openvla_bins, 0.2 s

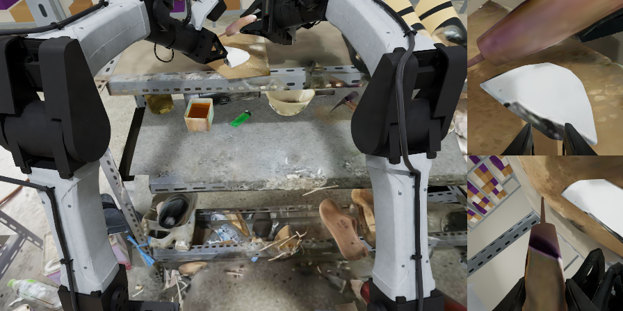R 29 -303 614, -79 -8 61, -5 100 6, 28. L -34 -248 636, 66 -3 75, 63 55 -54, 22. Camera 558, -3 -68 -74

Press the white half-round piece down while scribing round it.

128 129 128 128 128 128 0 131 128 131 130 128 130 57
